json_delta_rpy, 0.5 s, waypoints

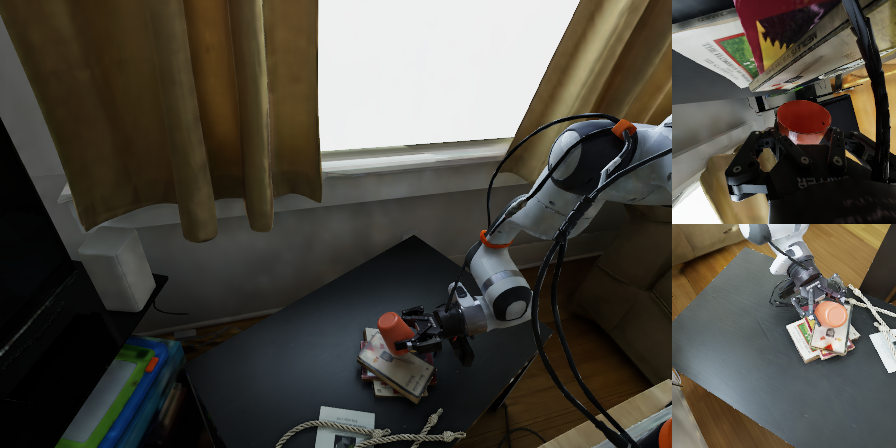R 458 68 117, 22 94 -26, -92 28 27, 71. Camera 30 433 872, 72 -32 -62, -36 -93 6

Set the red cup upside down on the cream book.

{"arm": {"position": {"x": -28.4, "y": 23.8, "z": -17.2}, "rotation": {"roll": -8.2, "pitch": -13.8, "yaw": 15.8}, "grip": 0.36}}
